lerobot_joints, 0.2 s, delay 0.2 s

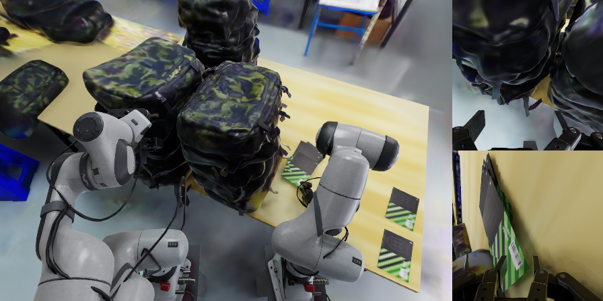R joints -20 48 -12 -146 144 109 -91, 403 -394 33, 82 9 -57, -57 -6 -82, 37. L joints 4 -63 6 -162 1 125 7, 345 298 520, 44 -3 -90, 0 -100 3, 88. Camera -126 1 1250, 53 1 -85, 1 -100 -1
{"right_j1.pos": -20.4, "right_j2.pos": 48.0, "right_j3.pos": -11.9, "right_j4.pos": -146.2, "right_j5.pos": 144.3, "right_j6.pos": 108.6, "right_j7.pos": -91.1, "right_grip.pos": 42, "left_j1.pos": 4.1, "left_j2.pos": -62.6, "left_j3.pos": 6.4, "left_j4.pos": -162.4, "left_j5.pos": 0.5, "left_j6.pos": 125.1, "left_j7.pos": 6.8, "left_grip.pos": 100}

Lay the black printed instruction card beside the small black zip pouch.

{"right_j1.pos": -20.8, "right_j2.pos": 46.7, "right_j3.pos": -15.6, "right_j4.pos": -145.5, "right_j5.pos": 136.4, "right_j6.pos": 109.1, "right_j7.pos": -89.5, "right_grip.pos": 0, "left_j1.pos": 4.1, "left_j2.pos": -62.6, "left_j3.pos": 6.4, "left_j4.pos": -162.4, "left_j5.pos": 0.5, "left_j6.pos": 125.1, "left_j7.pos": 6.8, "left_grip.pos": 100}
